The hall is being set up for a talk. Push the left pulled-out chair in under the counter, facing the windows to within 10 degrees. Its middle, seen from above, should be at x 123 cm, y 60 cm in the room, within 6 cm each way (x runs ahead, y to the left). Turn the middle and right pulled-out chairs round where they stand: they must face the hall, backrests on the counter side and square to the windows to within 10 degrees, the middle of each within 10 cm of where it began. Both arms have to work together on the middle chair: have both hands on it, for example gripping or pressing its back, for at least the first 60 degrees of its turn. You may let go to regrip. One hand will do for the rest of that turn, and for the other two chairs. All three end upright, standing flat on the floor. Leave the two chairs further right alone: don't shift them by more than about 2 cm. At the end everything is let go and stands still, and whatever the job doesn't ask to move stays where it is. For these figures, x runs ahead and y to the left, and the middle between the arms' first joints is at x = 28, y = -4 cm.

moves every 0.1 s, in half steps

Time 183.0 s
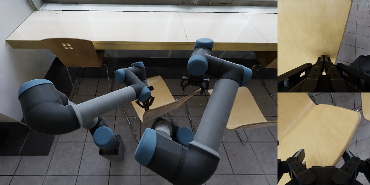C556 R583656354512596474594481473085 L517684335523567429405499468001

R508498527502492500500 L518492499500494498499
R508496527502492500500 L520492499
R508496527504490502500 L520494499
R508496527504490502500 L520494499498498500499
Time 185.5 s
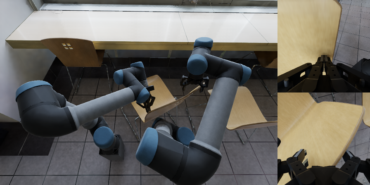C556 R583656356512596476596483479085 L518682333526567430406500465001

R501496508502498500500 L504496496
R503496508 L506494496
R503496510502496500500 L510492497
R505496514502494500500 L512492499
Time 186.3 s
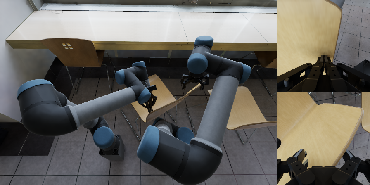C556 R585656360513597478597483484085 L522680333527567431407499463001

R509496523502492502500 L520492499
R509496523502492502500 L520492499500498498499
R507496522504492502500 L520492499
R506496524504492502500 L520492499500496498499
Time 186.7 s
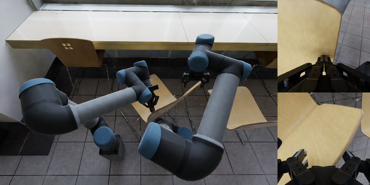C556 R586656363513597479598484488085 L525679333528567431408500462001

R506496524504492502500 L520494499
R506496524502492500500 L520494499
R506496524502490502500 L520494499498498500499
R504496524502490502500 L520492501
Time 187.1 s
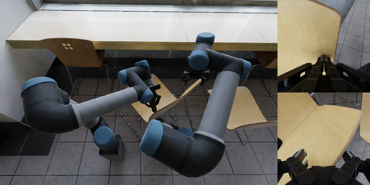C556 R588656367513597480599485493085 L528678333529567432408499460001

R504496524504492502500 L520492501
R504496524504492502500 L522492501500498498499
R504496524504492502500 L522492501
R504496524502492502500 L522492501
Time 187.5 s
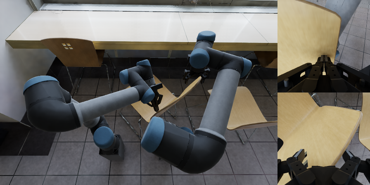C556 R589655371513598482599487498085 L531677334531567432409500459001

R504496524502492502500 L520494501500498500499
R504496524504492502500 L520494501
R504496524504492502500 L520494503
R504496524504492502500 L522492503500498498499
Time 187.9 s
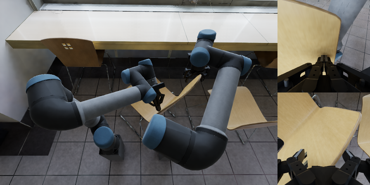C556 R590655374513598484599488502085 L534677335531567433409499458001

R504496524502492502500 L522492503
R502496524502492502500 L522492503
R502496524502492502500 L520494503500498500499
R502496524504490502500 L520494503
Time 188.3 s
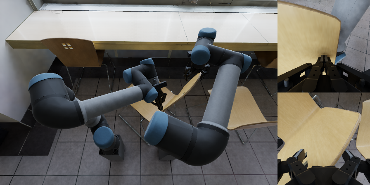C556 R591655378512598485599489507085 L537676336532567433410500456001

R502496526504490502500 L520492503
R500496526504492502500 L522492503
R500496526502492502500 L522492503498498498499
R500496524502492502500 L522494503
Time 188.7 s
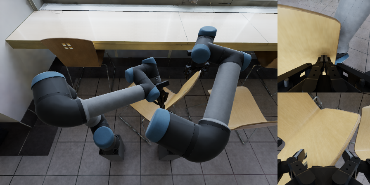C556 R592655382512598487599490512085 L540675336533567433411499455001

R500496524502492502500 L520492505
R500496524504492502500 L520492505500498500499
R500496526504490504500 L520492505
R500496526502490504500 L522494505
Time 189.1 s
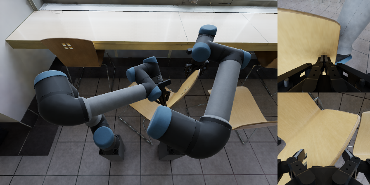C556 R592655386511599488598491517085 L543674338534567434411499454001

R499496522502492502500 L520494505
R499496520502494502500 L518494505
R499496514 L514492503500498498499
R499496512 L512492501
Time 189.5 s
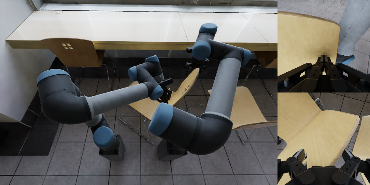C556 R592654388510599489598492520085 L546673339535567434412499453001

R497496508 L508494499
R498498506 L504496498
R498498504 L504498498
R498498504 L502498498
R498498504 L502498498
R498498502
R498498502
R498498502
R498498502
R498498502
R498498502
R498498502
R498498502
R498498504502498500500 L504496500
R498498506 L506494500
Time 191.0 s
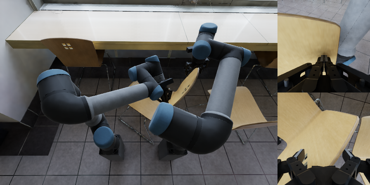C556 R592654389510599489598492521085 L547672339535567434412500453001

R497496510502496500500 L508494501
R497498512500496502500 L508494501
R499498514500494502500 L512494503
R499498516502494502500 L514494505
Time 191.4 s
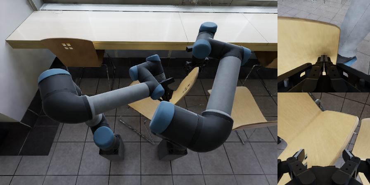C556 R593654391510599489597493523085 L548671339535567434412500453001

R499496520502492502500 L516494507500498500499
R498496524502492502500 L518494507
R498496524502490502500 L519494509
R498498524502490502500 L519494509
